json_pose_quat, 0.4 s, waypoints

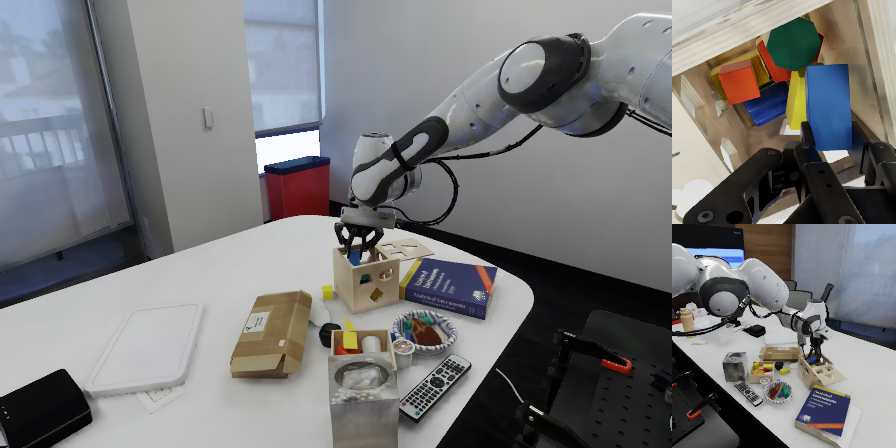R 750 -251 131, 20 0 -98, 78 60 16, 30. Camera 158 544 616, 59 -72 -37, -78 -63 -3
{"arm": {"position": [0.750, -0.251, 0.131], "rotation": [0.091, 0.444, 0.890, 0.044], "gripper": 0.030}}

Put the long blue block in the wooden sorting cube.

{"arm": {"position": [0.753, -0.251, 0.120], "rotation": [0.103, 0.448, 0.887, 0.047], "gripper": 0.000}}
